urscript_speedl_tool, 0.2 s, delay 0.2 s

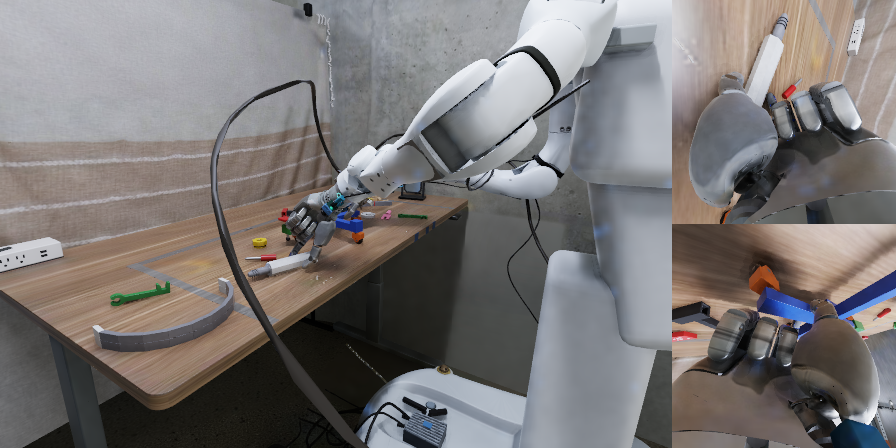R 19 281 1109, -31 89 -33, 73 0 -69, 24, tips -48 -146 233, -46 -178 233, -20 -142 134, 1 -143 131, 21 -149 123. L -90 311 802, -56 70 -44, -62 -1 78, 47, tips -69 137 220, -69 195 221, -32 149 122, -11 151 120, 9 157 112. Camera 329, 0 27 96, 100 0 0

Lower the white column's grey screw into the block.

speedl(in_tool([0.000, 0.000, 0.000, 0.00, 0.00, 0.00]), a=5) # right
rq_move(255) # right
set_thumb([0.000, 0.000, 0.000]) # right
set_index([0.000, 0.000, 0.000]) # right
set_middle([0.000, 0.000, 0.000]) # right
set_ring([0.000, 0.000, 0.000]) # right
set_little([0.000, 0.000, 0.000]) # right
speedl(in_tool([-0.004, -0.002, 0.000, 0.00, 0.00, 0.00]), a=5) # left
rq_move(239) # left
set_thumb([0.021, 0.045, -0.008]) # left
set_index([0.020, -0.052, -0.006]) # left
set_middle([0.000, 0.000, 0.000]) # left
set_ring([0.000, 0.000, 0.000]) # left
set_little([0.000, 0.000, 0.000]) # left
